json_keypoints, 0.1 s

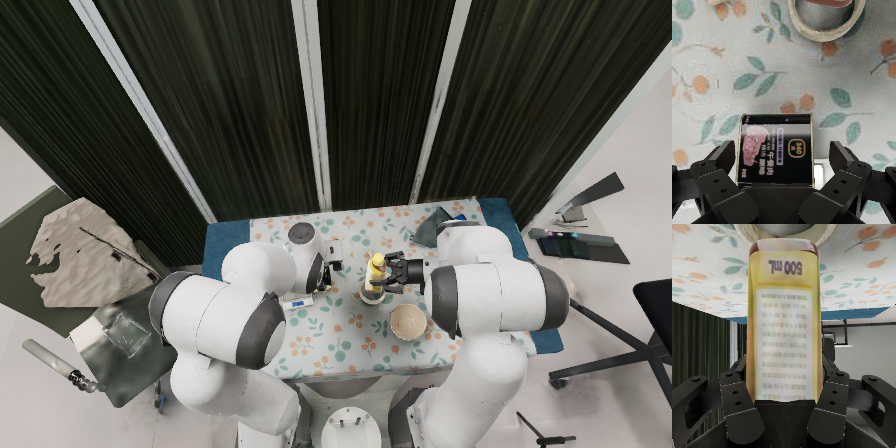R 378 -63 150, 9 94 -34, -100 10 1, 54. L 398 108 100, 12 -10 -99, -99 -13 -10, 85. Camera -116 24 1233, 53 3 -85, 3 -100 -2
{"right": {"points": [367.8, -175.6, 191.0, 415.1, -66.8, 150.1, 341.9, -59.6, 150.6]}, "left": {"points": [384.2, 120.7, 218.5, 346.3, 101.5, 94.6, 449.8, 114.8, 105.3]}}

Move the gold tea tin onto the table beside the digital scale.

{"right": {"points": [368.1, -175.7, 190.7, 395.5, -64.8, 150.0, 361.8, -61.6, 150.3]}, "left": {"points": [388.6, 125.5, 203.0, 349.9, 105.0, 79.5, 453.5, 118.5, 89.4]}}
